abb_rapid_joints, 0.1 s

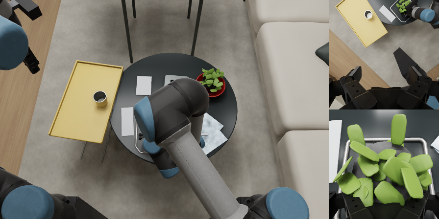R joints -144 -17 113 -211 -107 32, 415 27 12, 50 0 -87, 0 -100 0, 75. L joints -205 -114 98 -74 -89 19, 334 347 703, 0 2 -100, -69 -73 -1, 85. Camera -114 -2 1284, 47 -2 -88, 0 -100 2
T_ROB_R: MoveAbsJ [-144.1,-16.5,112.6,-211.0,-106.9,32.1], vmax, fine, tool0;
T_ROB_R: g_MoveTo 75.2;
T_ROB_L: MoveAbsJ [-204.7,-114.0,97.6,-73.6,-89.1,18.6], vmax, fine, tool0;
T_ROB_L: g_MoveTo 84.9;

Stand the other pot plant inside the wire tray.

T_ROB_R: g_MoveTo 85.0;
